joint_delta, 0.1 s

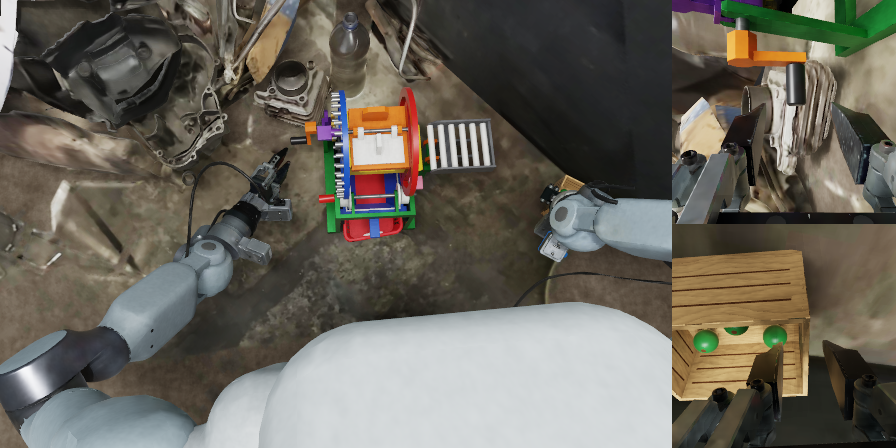R joints -8 33 -92 82 -48 -22 -30, 383 -465 52, 41 -28 -87, 56 83 0, 28. L joints 47 -52 39 -65 35 -2 -29, 493 120 111, 79 -52 -31, -36 0 -93, 42. Camera 104 48 1194, 22 -2 -98, -9 -100 0

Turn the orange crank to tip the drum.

R489502515491495507501472 L500500500500500500500501
